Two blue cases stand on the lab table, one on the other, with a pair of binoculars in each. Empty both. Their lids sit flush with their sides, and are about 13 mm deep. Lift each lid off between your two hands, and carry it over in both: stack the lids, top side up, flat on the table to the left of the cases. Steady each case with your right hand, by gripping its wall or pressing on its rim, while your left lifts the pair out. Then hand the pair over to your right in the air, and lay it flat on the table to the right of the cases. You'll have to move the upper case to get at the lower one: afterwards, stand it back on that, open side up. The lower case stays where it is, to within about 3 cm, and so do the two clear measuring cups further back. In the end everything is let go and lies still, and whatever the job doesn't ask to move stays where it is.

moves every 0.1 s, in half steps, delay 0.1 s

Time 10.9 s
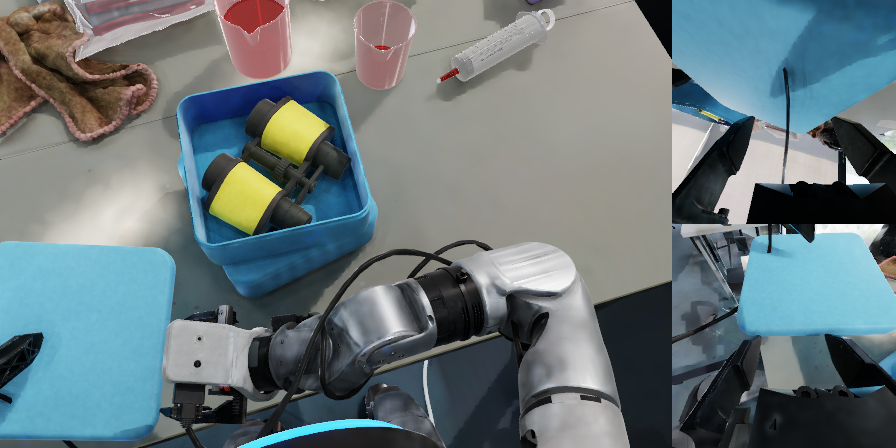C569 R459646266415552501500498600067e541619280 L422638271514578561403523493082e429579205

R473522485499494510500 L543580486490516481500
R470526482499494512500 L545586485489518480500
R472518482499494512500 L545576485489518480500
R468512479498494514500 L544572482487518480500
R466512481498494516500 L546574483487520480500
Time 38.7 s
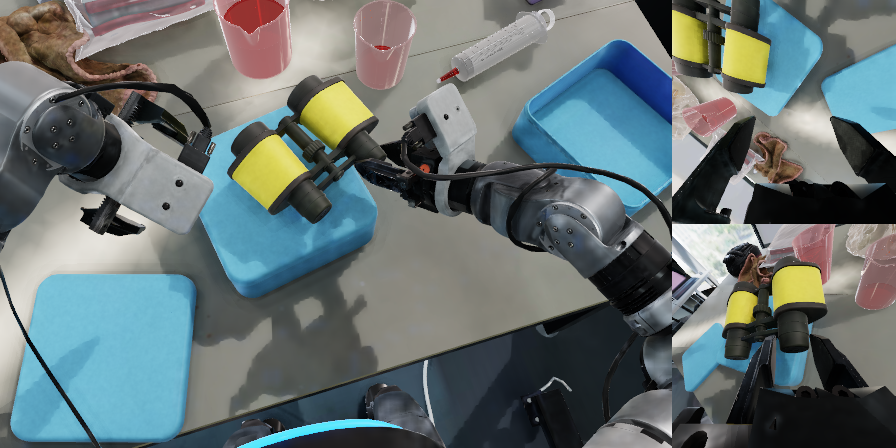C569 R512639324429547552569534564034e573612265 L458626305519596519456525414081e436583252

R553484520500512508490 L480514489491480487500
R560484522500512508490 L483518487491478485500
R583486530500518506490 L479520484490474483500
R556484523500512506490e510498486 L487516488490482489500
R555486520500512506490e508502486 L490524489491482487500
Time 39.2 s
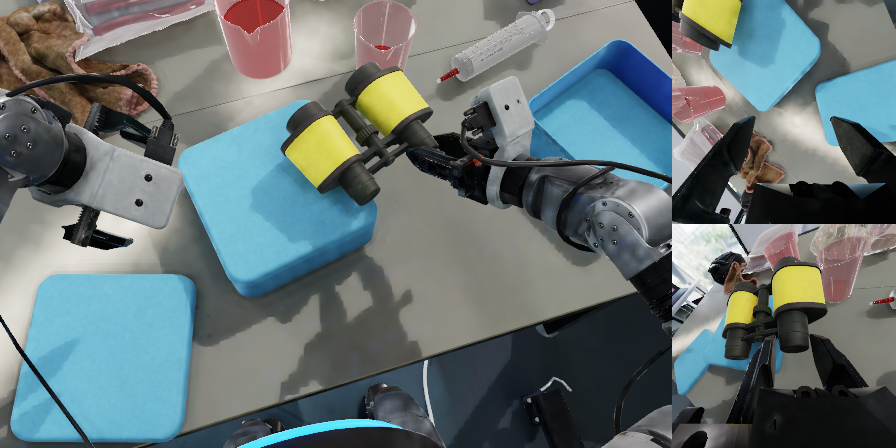C569 R525639327433547558574537556034e576609261 L455627303525595518471525408081e433584249

R565492521501514504490 L492532490489478485500
R584498526500518500490 L493538488488474482500
R576518524499520502490 L493538486488472482500
R565532521501520502490 L491542485489470480500
R554538516501518502490 L493538486490474483500
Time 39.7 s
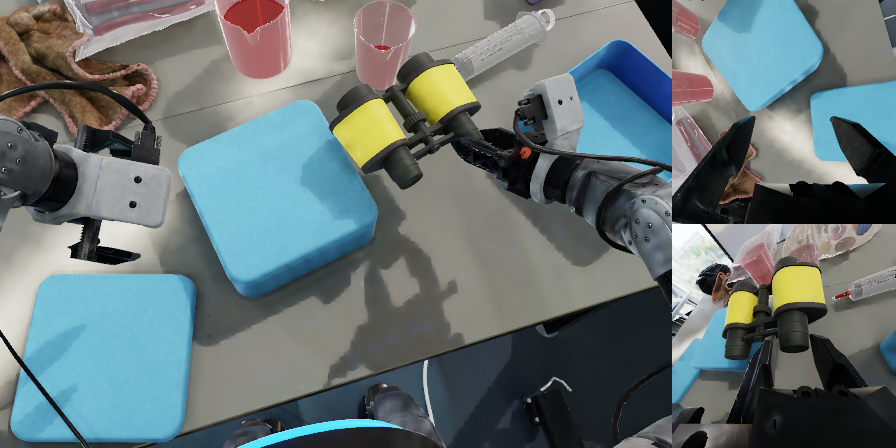C569 R538644330439548563579540546034e577611259 L453634302533593518490522403081e431586247

R540548513502516501490 L495536486490474483500
R533560509501516502490 L495536486490474483500
R530570506499516502490 L493538486488472482500
R530564506500514500490 L493544486487470480500
R526556505501510498490 L492548483485464478500
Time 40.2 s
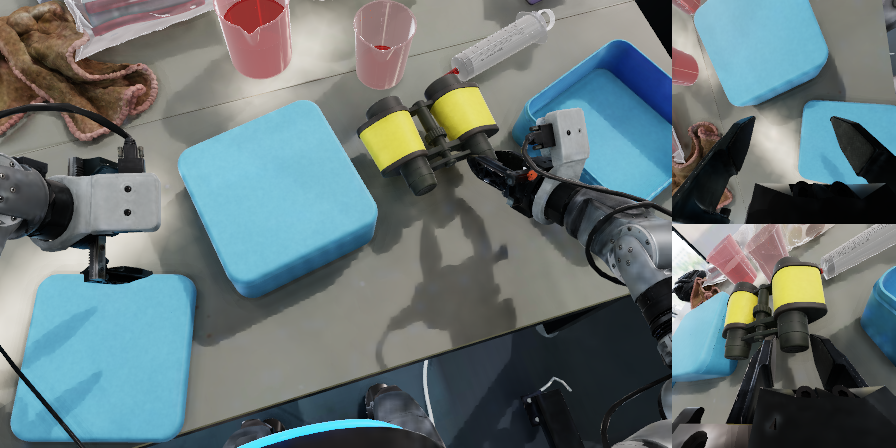C569 R544656332446548569583541537034e576617257 L453641300540590519509517402081e429590245

R518542503501506498490 L497552487486462474500
R512528501 L503552490486460474500
R508514502 L515546498486464476500
R507512498 L524540504488466476500
R508500492499500498516 L534528511492478483500
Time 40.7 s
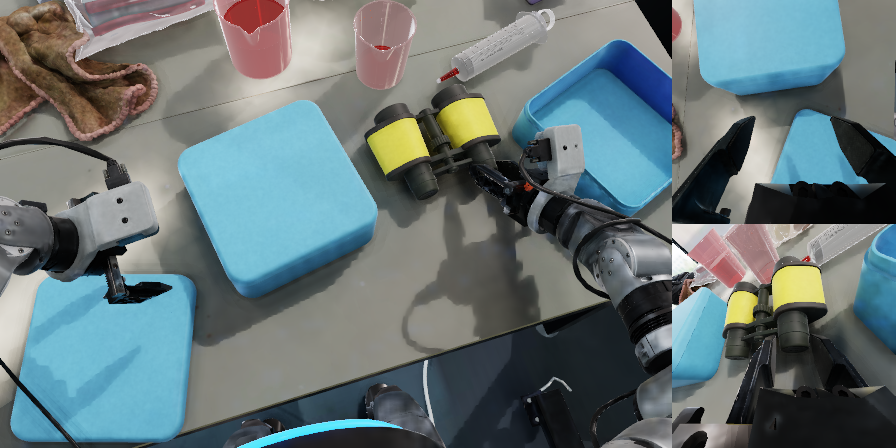C569 R546662333448547572584541534034e574621258 L453651298549584524537504407081e427595244

R508488486499500498516 L536518513495484488500
R505464481499500498514 L532508512495492495500
R504444478 L527504509497496497500
R486440482499494498500 L515504504
R472444489499486496500 L508502500
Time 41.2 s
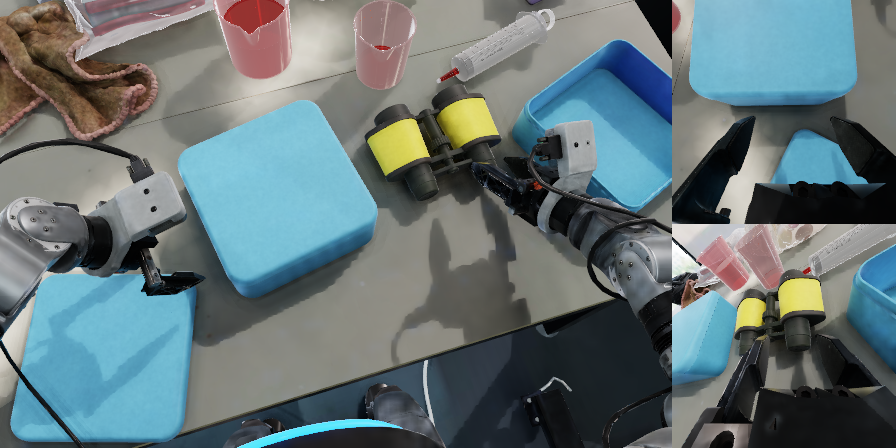C569 R547656331449547572585539535048e577617256 L459654301552582526545500411081e429597247

R462466496501476490500 L505502497
R460484502502468484500 L505502497
R460502504502462478460 L503502497
R468518504499462473460 L503502497
R468524502499462473465 L503500497
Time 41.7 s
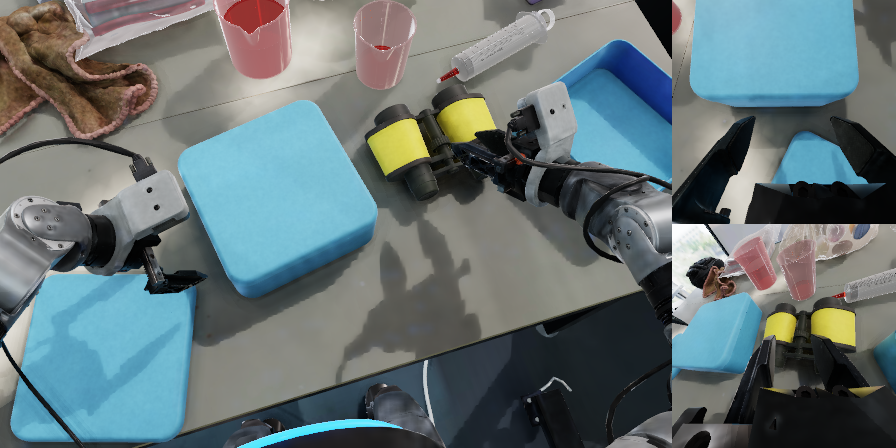C569 R534646333436548560576529558016e575612262 L460654302552581527545500411081e429597247

R471524501499462473484 L503502497
R470524503501462473500
R470522503501462473500
R472524503501464471500
R474522506503464472500
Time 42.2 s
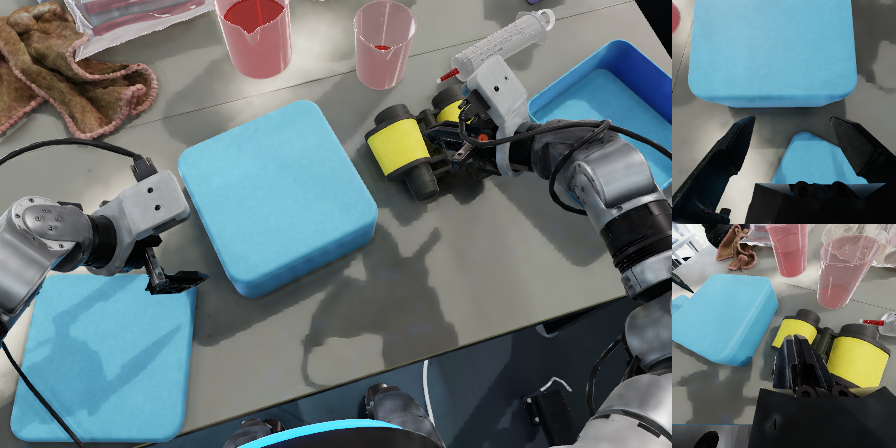C569 R525646335429555544560516578000e567611271 L460654301552581526546500411081e429597247

R474530504503462472500
R475536500503462472500
R478542496503464474500
R480540497502468476500
R492530498503480482500
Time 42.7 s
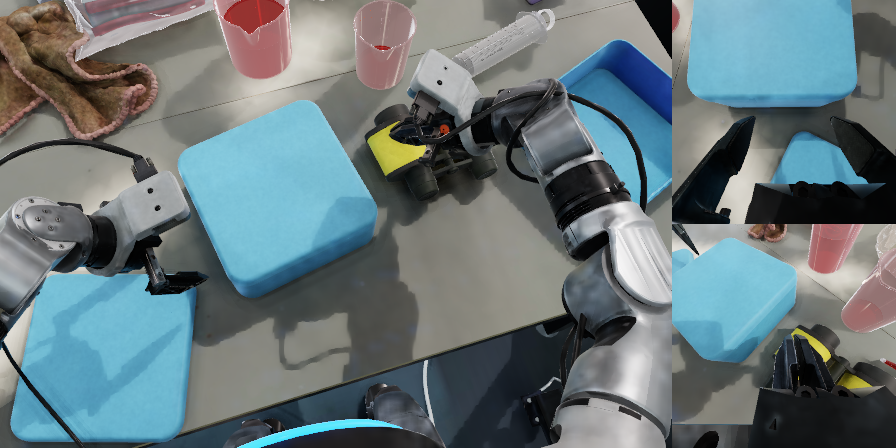C569 R514650335428565523534504594000e556610279 L460654301552581526546499411081e429597247

R497522495502488486500
R494514490501494490500
R487512488498494491500
R486510490500496494500
R495512495498498493500
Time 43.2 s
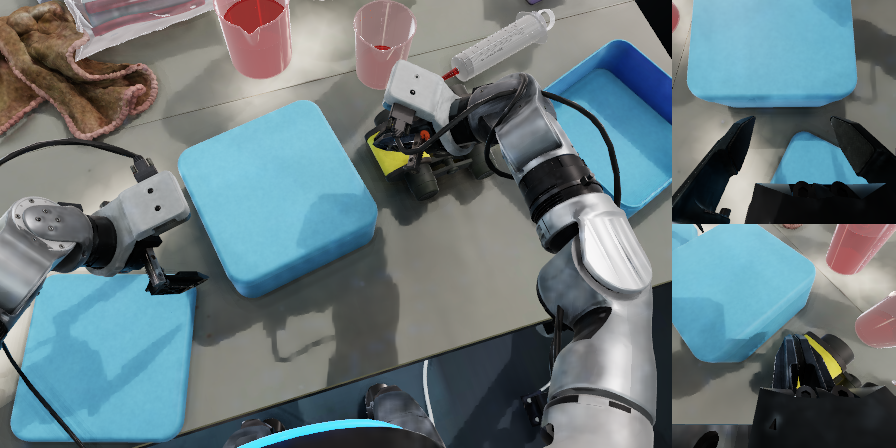C569 R511652334429568519527500596000e552611281 L460654301552581526546499411081e429597247

R492508492
R494510492
R492506492
R500510494
R503508495
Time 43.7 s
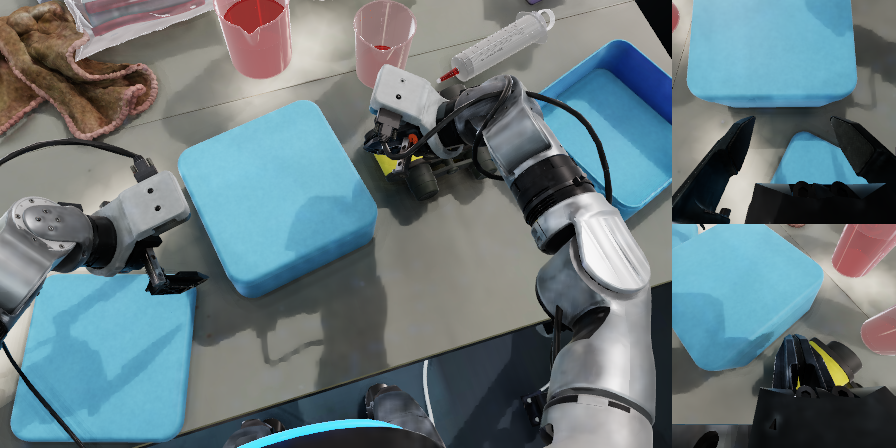C569 R508653333430569518525499597000e551611281 L460654301552581526546499411081e429597247

R509508498
R509508498
R509508498
R509508498
R507506498
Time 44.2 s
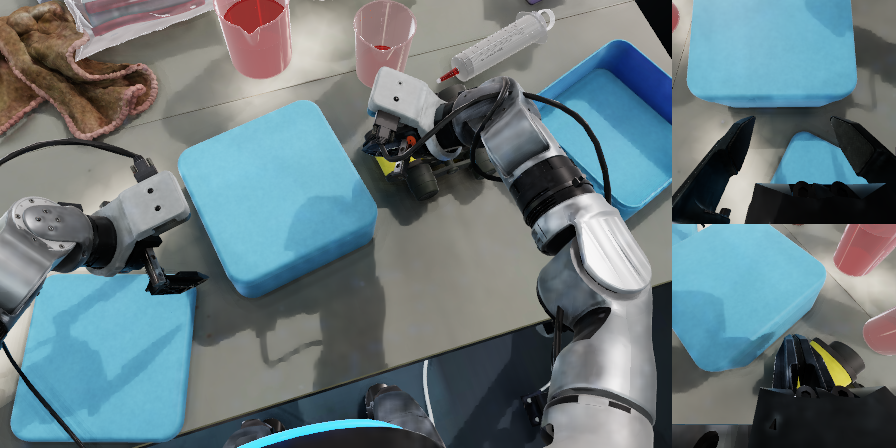C569 R508653333431570518525499597000e552611281 L460654301552581526546499411081e429597247

R502502499
hold
hold
hold
hold
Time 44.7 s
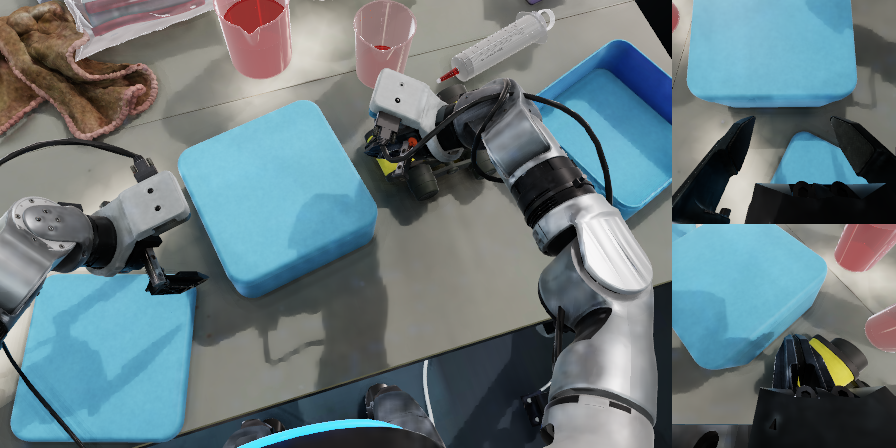C569 R509654332431570518526500597000e552611281 L460654301552581526546499411081e429597247

R496500499 L503500503
R490500497 L507500506
R481500495 L513502512
R475502492 L516500517
R468500488499498502500 L522496518502502499500
R461498484499494504500 L525490517
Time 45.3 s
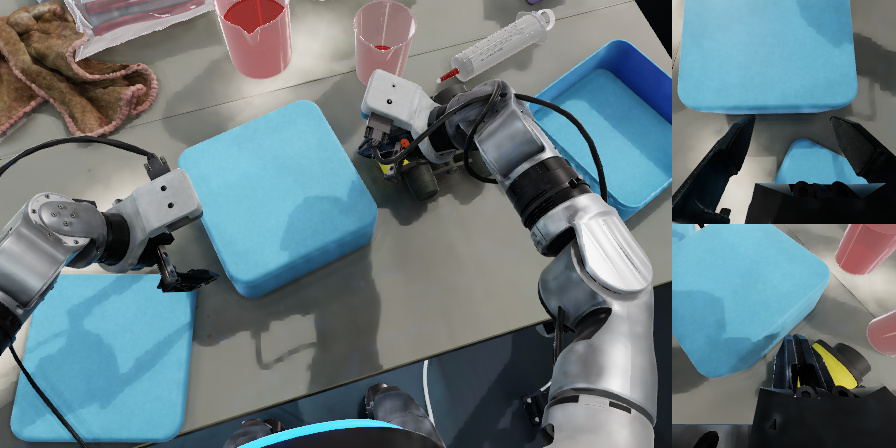C569 R506654332432571519526500596000e552611281 L464655302553581524544498410081e430598249

R461498482498492506500 L525488515503504497500
R467498483497492505500 L526486513505504495500
R462494480498490508500 L530482512506508493500
R459494477496488509500 L532482510508508494500
R455492476497486510500 L534480511508510494500
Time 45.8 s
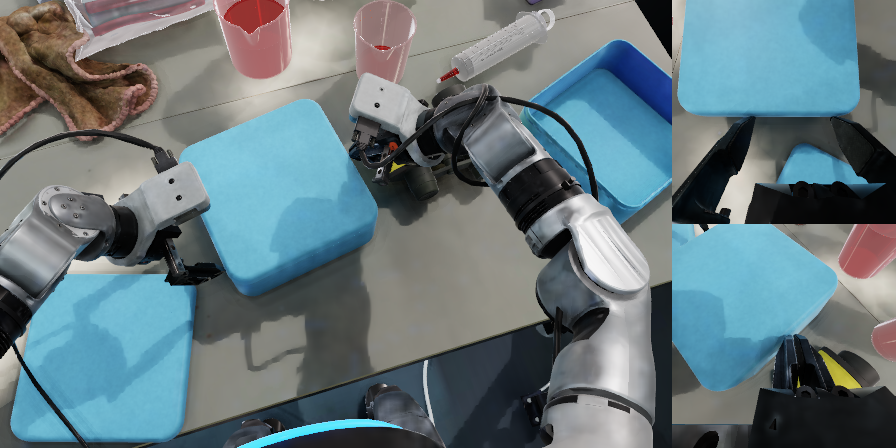C569 R504654331432571520527499596000e551611281 L464655304552582524546498411081e432598250

R453490475497484512500 L538478512508510492500
R449490472497482512500 L542476513509512490500
R446490469495482513500 L546476514511512490500
R446490469495482511500 L546476512511512490500
R446490469497482512500 L545476512511512490500
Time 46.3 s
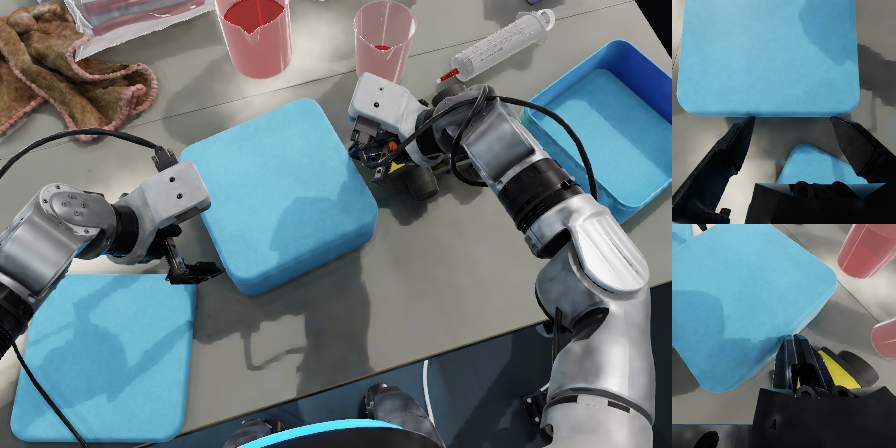C569 R504654332432571520528499596000e551611281 L464655304552582524546497411081e432598251

R446490467497482512500 L545476512511514490500
R446490467497480512500 L545476512511514490500
R446488467495480513500 L545476512511514490500
R449490466495480513500 L545476512511514490500
R447490466495480513500 L545476512511514490500
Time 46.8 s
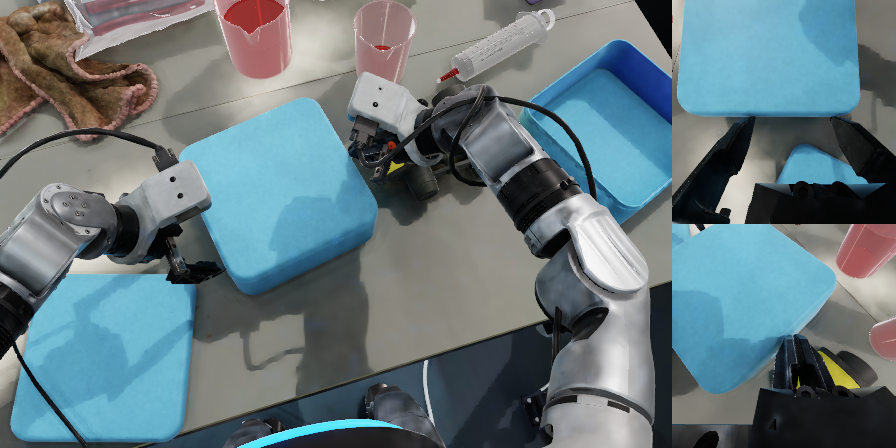C569 R504654332433571521529499596000e551611281 L464655304551582524546497411081e432598251

R446488467495480513500 L545476512511514490500
R449486466495480513500 L545474512511514490500
R449484466495480513500 L545470510511514490500
R449476466497480512500 L543462509511514490500
R449466466495480511500 L543454509511514490500
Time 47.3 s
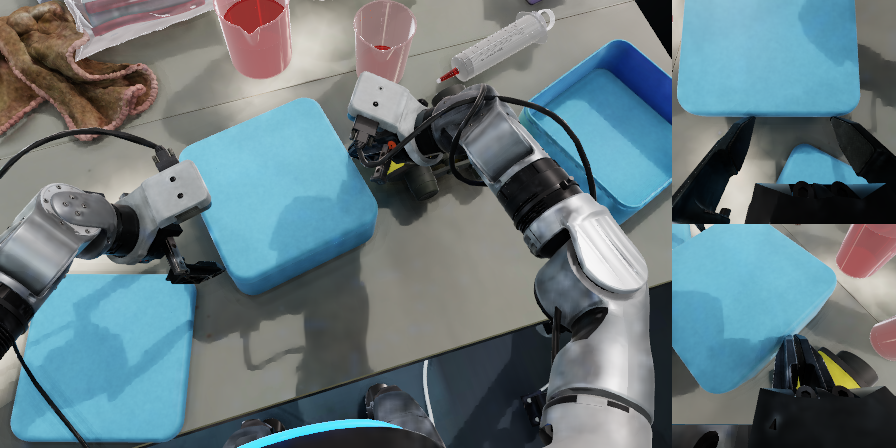C569 R504654332433571521529499596000e551611281 L465655304551582524546497411081e432598251

R448456468496480514500 L541444511511514490500
R448448468496480514500 L541438511511512490500
R446452467496480514500 L541444511511512490500
R446456467496478514500 L539452508509512490500
R446466467496478515500 L537462510509512490500
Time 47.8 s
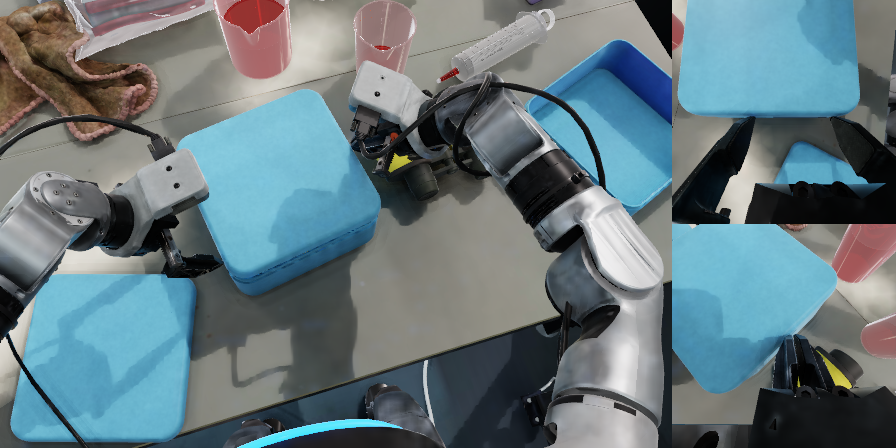C569 R504649332434572521529499596000e553609281 L465649304551583524546498411081e432595250

R446472467496478515500 L539466510511512490500
R446474469496480515500 L539470510511512490500
R444476469496480515500 L538470512511512490500
R446476469496480515500 L538470512511512490500
R446476469498478514500 L538470512513512491500
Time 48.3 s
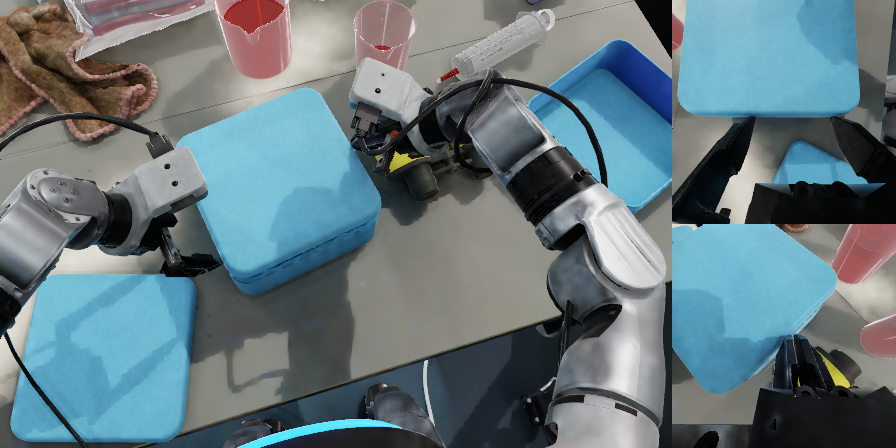C569 R504648332434572521529500596000e553608281 L465649304551583524546497411081e432594250

R446476469498478514500 L538470512513512491500
R446476469498478514500 L539470510511512490500
R446476469498478514500 L539470510511512490500
R446476469498478514500 L539470510511512490500
R443476465498480514500 L535470507511514490500
R442476460498480516500 L534470505511514490500
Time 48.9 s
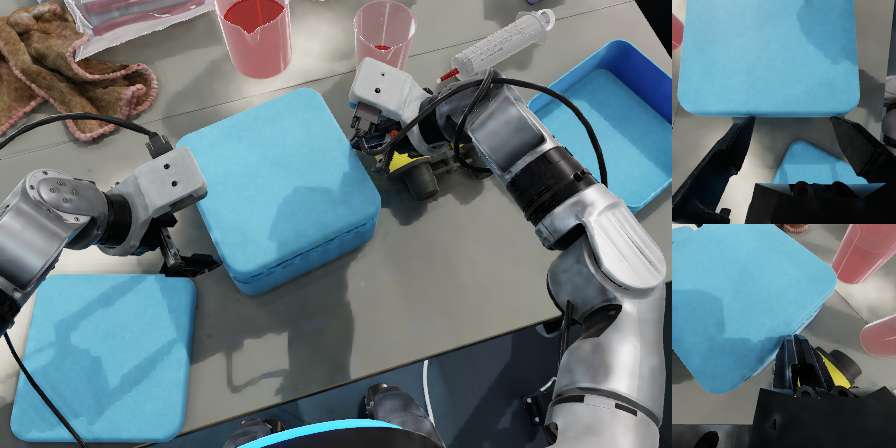C569 R504648332434572521529499596000e553608281 L465649304551583524546497411081e431594250

R431478441497482518500 L520472489512514493500
R423480422495484517500 L511474474512514493500
R411478405495484517500 L499478456510516494500
R407476395497486520500 L490482450509516496500
R412474401496484522500 L493486455509516498500
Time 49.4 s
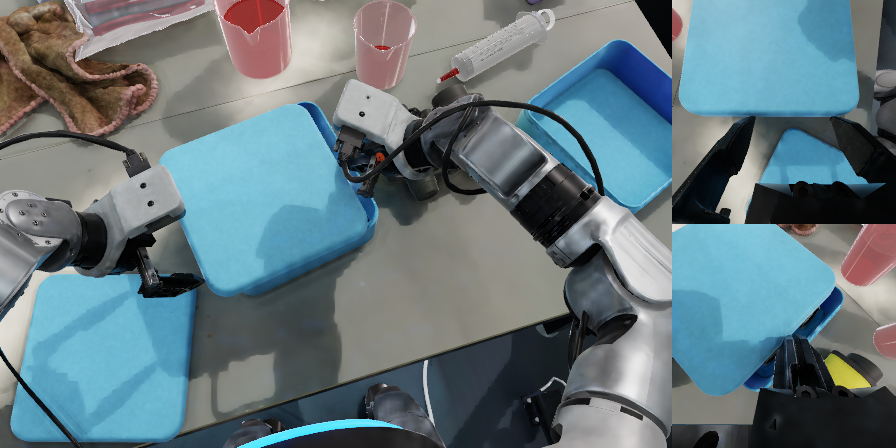C569 R499649324434571523532498595000e557610279 L460647297552582523546496411081e428593243

R412472401496486522500 L489488456509516498500
R410470400496488524500 L485488455509516498500
R410470400496488524500 L487488455509516498500
R412470401496490524500 L482490456509516498500
R409470398496492524500 L477492455507516498500
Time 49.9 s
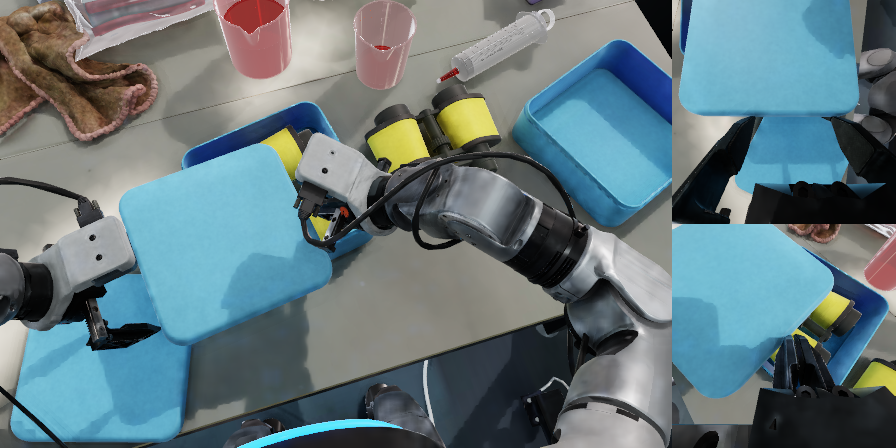C569 R490649310433569529537497593000e557616276 L449647284550584522544497410081e423590230

R416472404496492524500 L481492462507518498500
R416472404496492524500 L479492463507518498500
R412472403495494526500 L473492462507518498500
R416472408493492525500e446554484 L480494466507516498500
R416474410494492523500e439552482 L477494469507516498500
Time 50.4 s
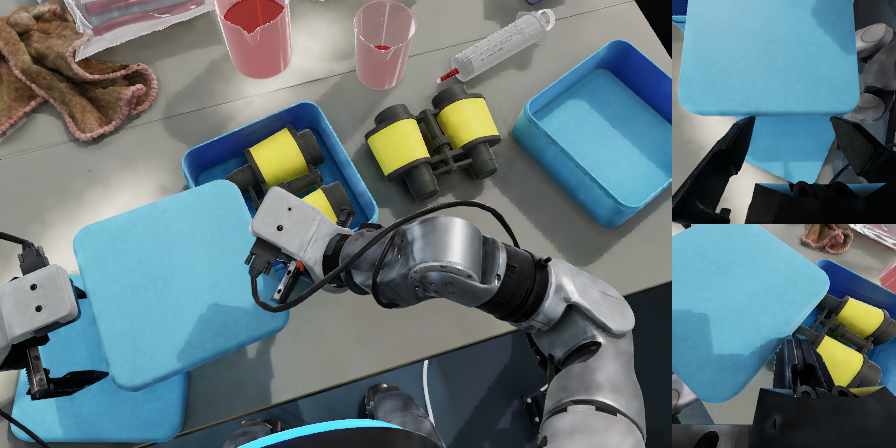C569 R480649299433565536543495590000e552624274 L439647274549585519541497409081e423589222

R413474407494492523500 L471496468507516498500
R419476413493490521500 L478496474507516496500
R417480412493490521500 L475496475507516496500
R414482411493490519500 L467496475507516496500
R420482417491488520500 L476496481507516496500
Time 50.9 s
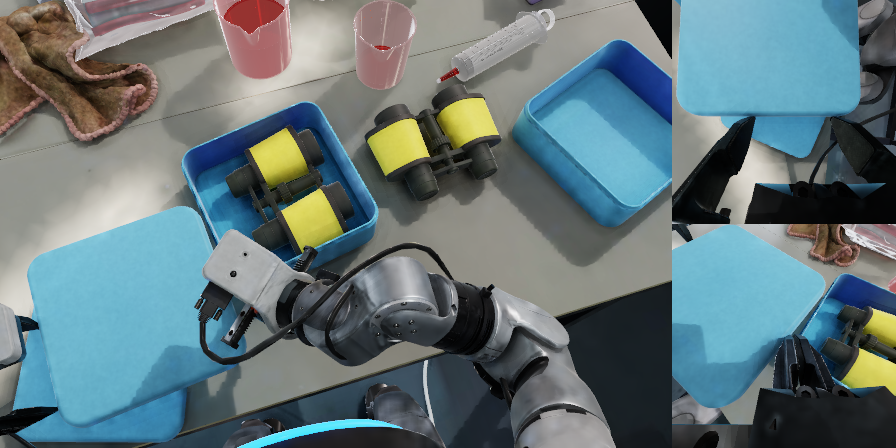C569 R469649290432560542548494587000e541632270 L428648265546587518540498408081e423589218

R424490427491490518500 L480506491507516496500
R425502431491492518500 L481518495508514494500
R426520435491490518500 L488542497506512491500
R437532442493488519500 L501554504509512490500
R449536450493486519500 L515558512511510490500
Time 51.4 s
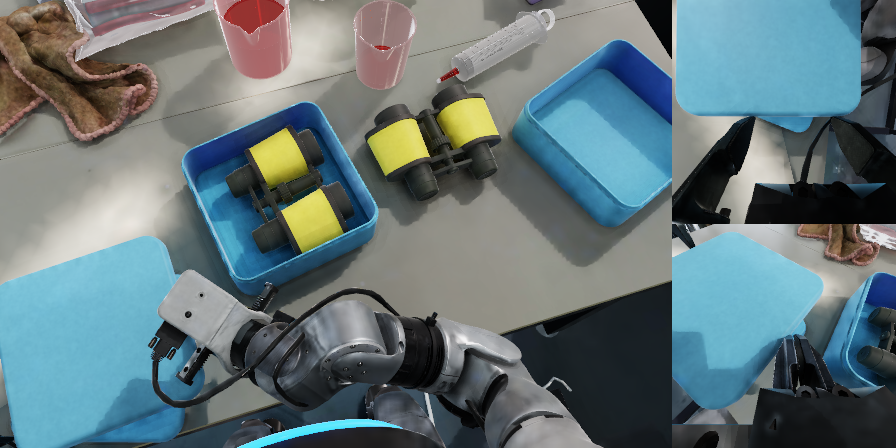C569 R460654284432559544551495586000e533637265 L418653260546588516537497407081e422592220

R451528450493486521500 L519554513510510492500
R453510451493484521500 L525538515510510492500
R456496453493484521500 L527528515508510492500e500534508
R458484454493482521500 L526516513508510492500e501526504
R462484457493484519500 L523508516508510492500
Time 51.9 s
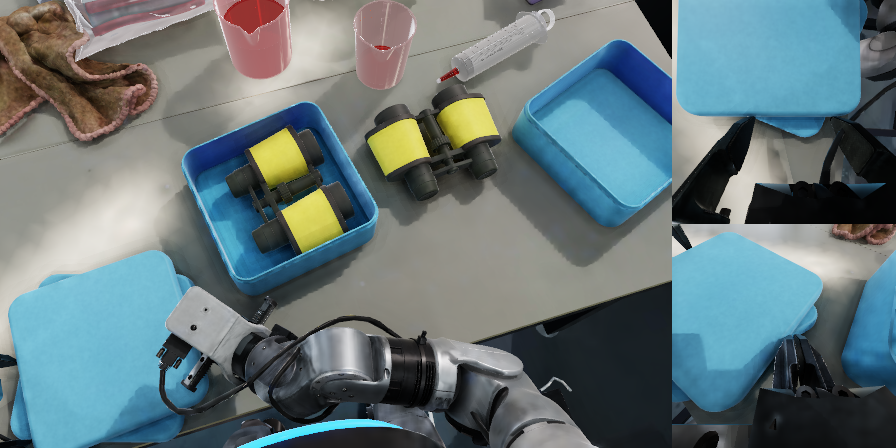C569 R458664284432558545553495585000e535639262 L417664259546587517538498408081e421599224

R474488464495486513500 L514500510506510493500
R483490471496488509500 L502500499505508495500
R497494479497492505500 L490496489502506499500
R509496490498496501500 L478496482499502502500
R516480494 L476482481
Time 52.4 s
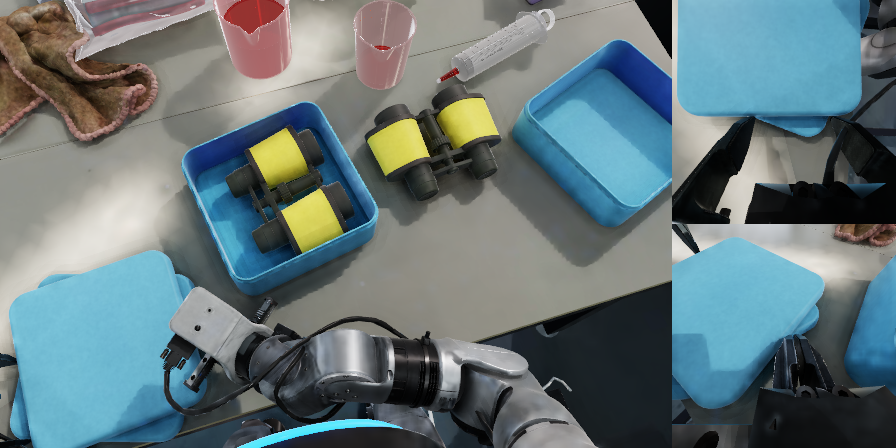C569 R459665283430556543551497586000e536639263 L416664260547586518535500406081e422602224

R523466500 L472470482495496505500
R525442492 L481446487495496503500
R521426483 L489432493495496503500
R513428481e492502498 L498442493496496501500
R508442484e486504496 L501460490494498500500
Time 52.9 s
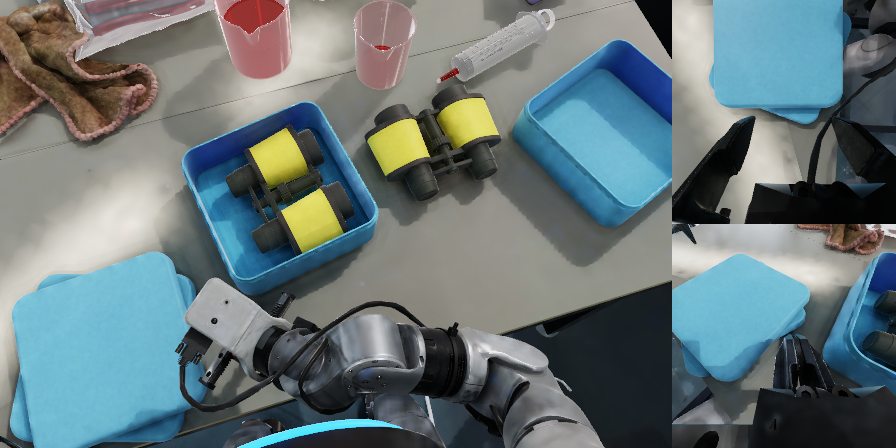C569 R464656283430557543550497586000e540638264 L413654260546587519535501406081e421598223

R503466488 L498484485494498500500
R501484490 L493494486495496503500
R496492491 L493502488495496503500
R494494490 L491502487495496503500
R492494490 L492502490
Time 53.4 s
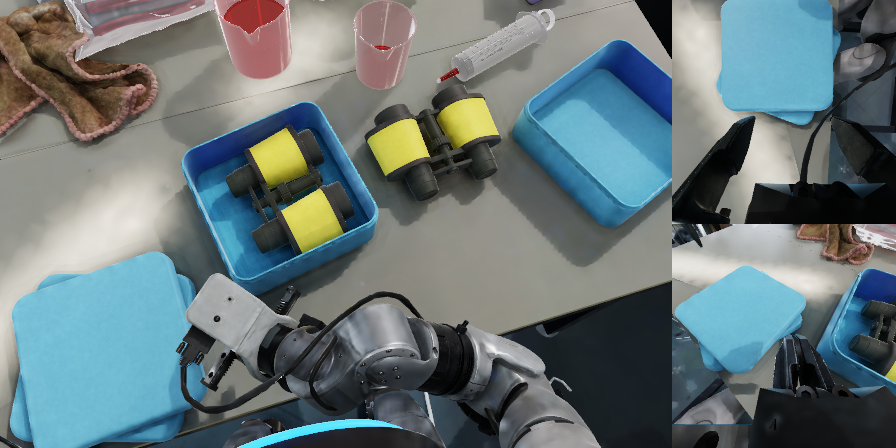C569 R466651282430557543550497586000e539638264 L415650260547587517535500406081e422594221

R494494490 L492502490
R496498493 L492504490
R497500495 L496504493
L496502493
L499502498
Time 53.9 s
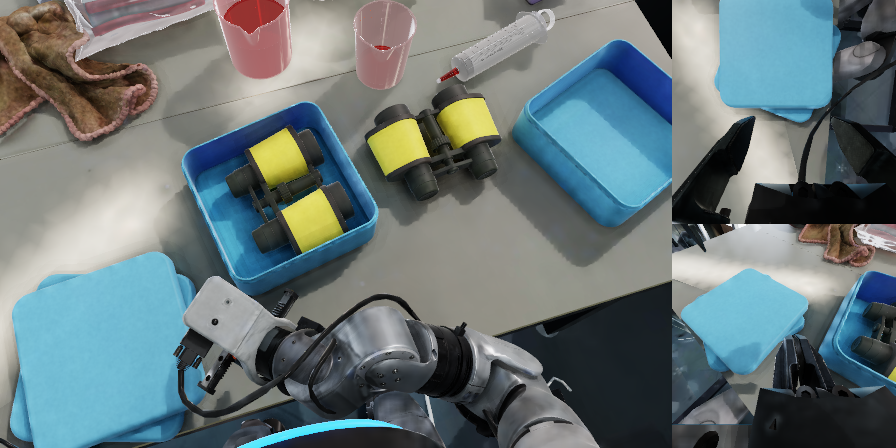C569 R465650281429556542550498587000e539638264 L414650259546587517536499407081e422594221

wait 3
R513498505 L514498508
R525494508 L528498518501500502500
R542486513501496502500 L552496530501498504466
R554484514501494502500 L567498538501498504466
R552484514501494502500 L567498538501498504478
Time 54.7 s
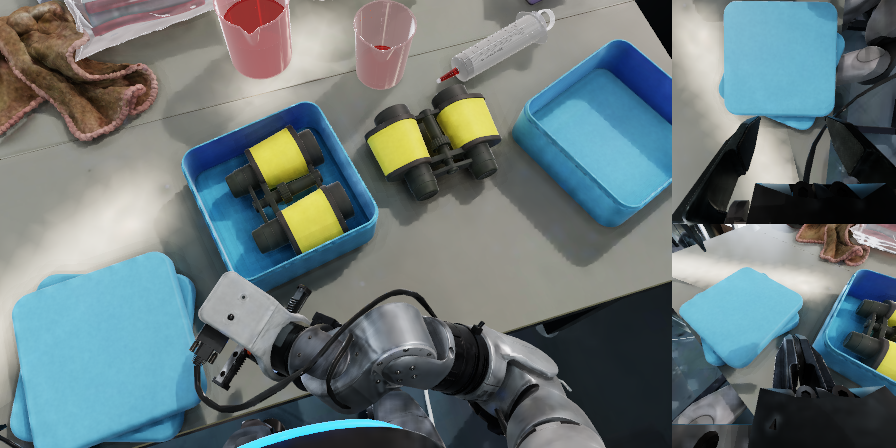C569 R470650283428556542549498587000e543637264 L418649262544588518538501407060e422591219

R550482515499494504500 L570496541501498504495
R550484521499494504500 L571494545502498507500
R553486526501494504500 L573492546502498507500
R550486530500494506500 L573492546504498507500
R550488540502496507500 L577492547504498507500
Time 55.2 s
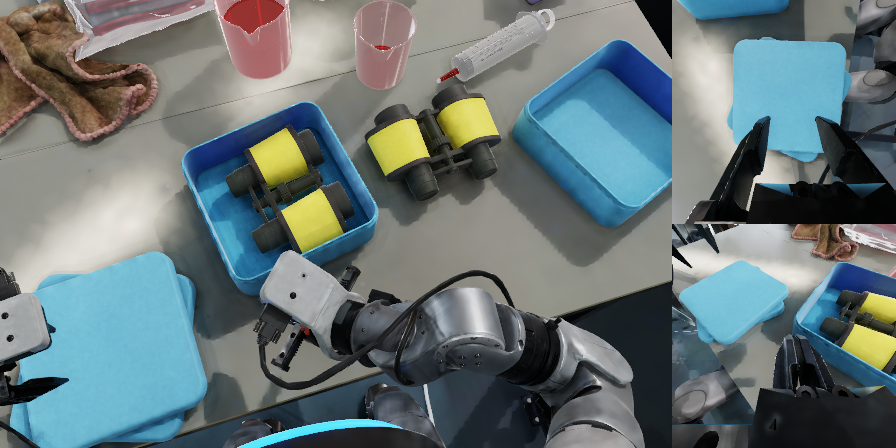C569 R482648286426556537545500589000e557632264 L432649270539590520541503409047e423589219

R549488544505496505500 L575492546504500507500
R550490548505498505500 L575492546503498505500
R553490551505498503500 L576490549503498505500
R551490550505498503500 L574490548503498505500
R552490553505498503500 L572492550504498507500
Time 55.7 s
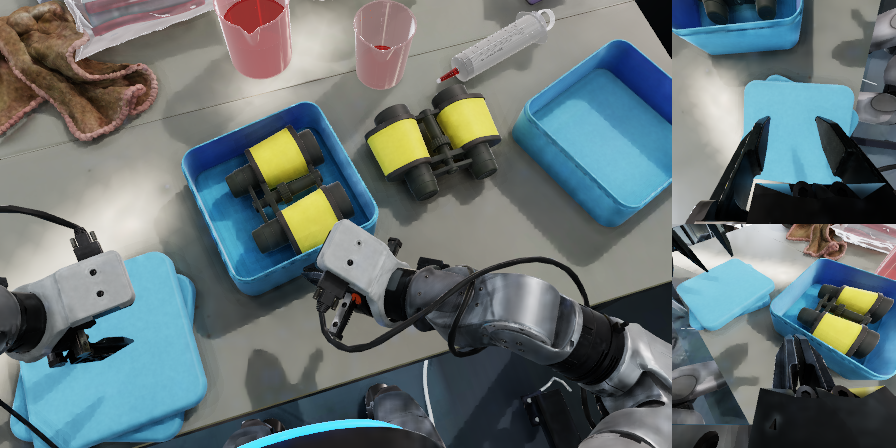C569 R492648293423554534541501591000e568626260 L447648280534591523542507410047e423590227

R554492553505498503500 L569494551504498507500
R554492553505498503500 L567494551505498505500e521522572
R549490556507498504500 L565496552505496505500e526526573
R546492562507498504500 L563492560509496506500
R545494563506500502500 L563490560509496506500
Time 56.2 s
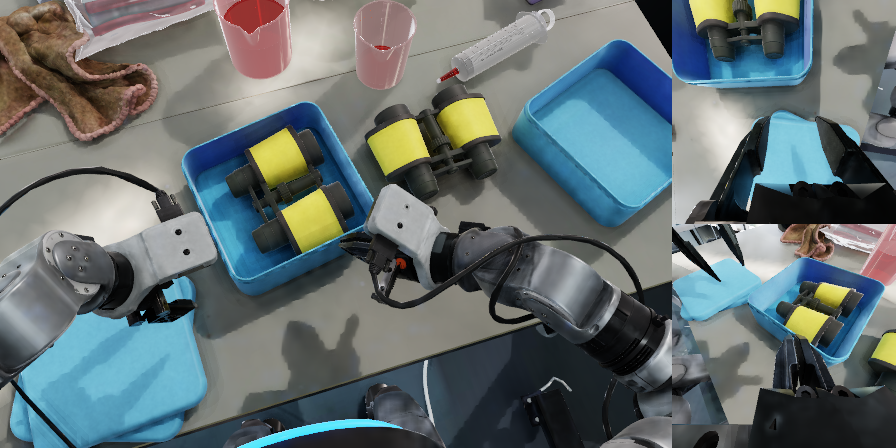C569 R502648302420551531537503593000e573621258 L462650290529593524543509410047e427594243

R537494555 L557492552507496506500
R528492544506500500500 L552492545507496504500
R520494534 L546490537507498504500
R517494529 L539488531508500502500
R514492524 L534486527506500502500
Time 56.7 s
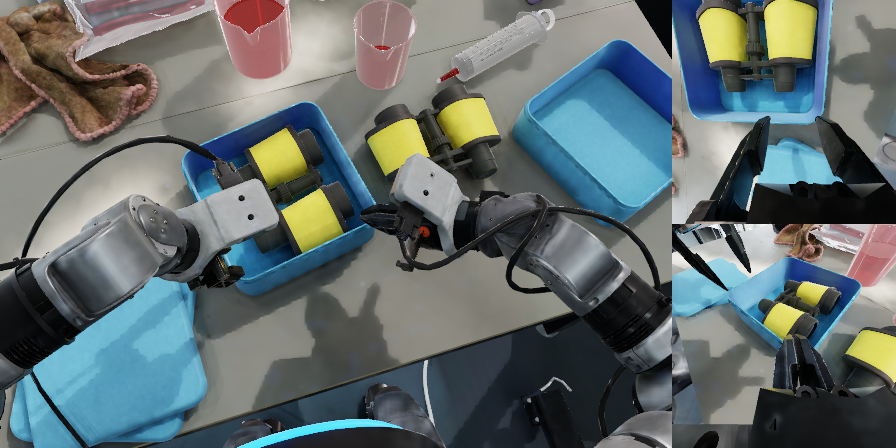C569 R507649309419550530535502594000e573620260 L472651299524593526546513412047e435597255

R513490520 L526486521
R510490517 L527486517
R509490515 L525486515506502500500
R507488514 L529486516506504500500
R507488514 L527486515506504500500
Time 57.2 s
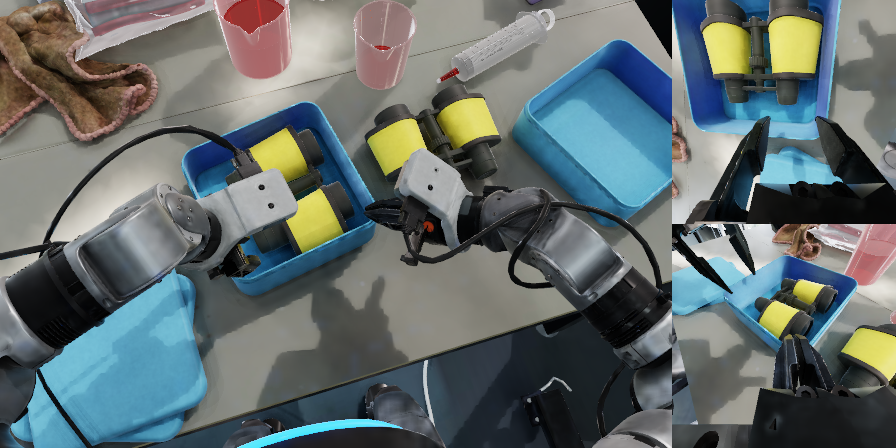C569 R508649311419550529535502594000e573620260 L476652301522594527547514413047e439598258

R507488514 L529486516506504500500
R507488514 L526486513506504502500
R505490512 L520484511506504500500
R504492509 L516482508506504500500
R505496505 L514482508505504497500
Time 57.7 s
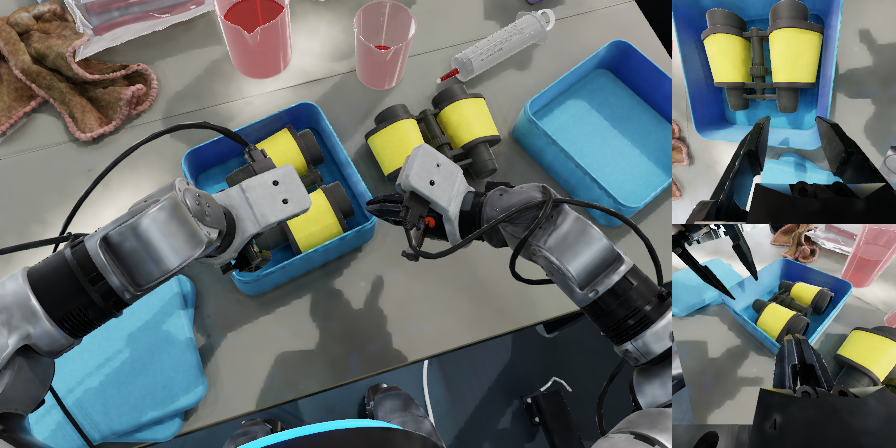C569 R509648312419550531536501593000e572620261 L478652303521594527547515413047e442598260

R503498503 L514484508504504499500
L515484506505504497500
L515484506507504498500
L512488503
L506492502
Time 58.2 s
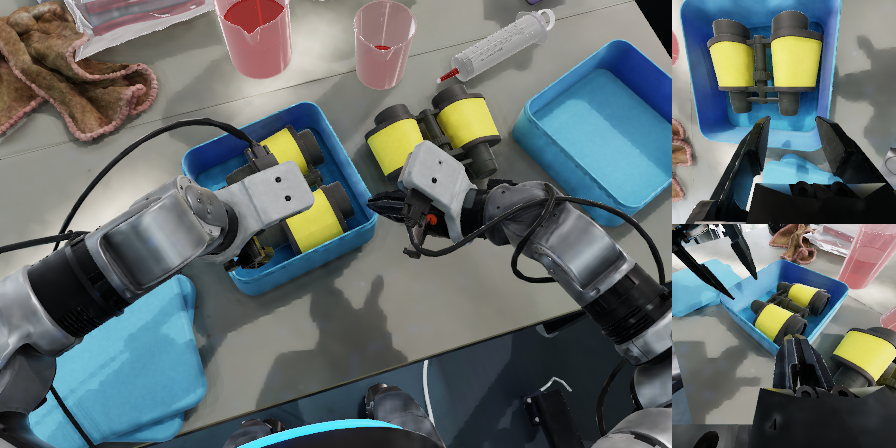C569 R509648312419549531536500593000e572620261 L479651304522593529546516413047e442598260

L502496501
hold
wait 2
R498504499 L499510504498500499500
R498508499 L498522506
R496516499 L495542511496502499500
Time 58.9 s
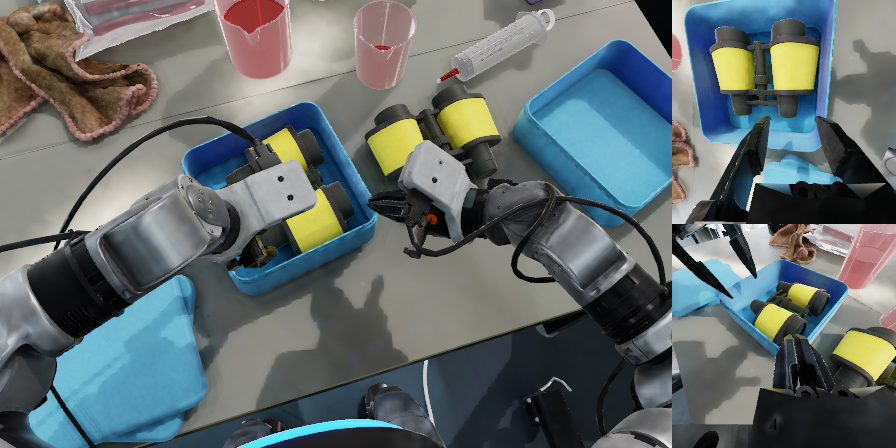C569 R509648313419550532536500593000e572620261 L480650304523593529546516413047e442598260

R494522498 L491558512
R494526498 L490562514
R494526498 L493558513
R495524497 L497546512
R497524495 L499536510
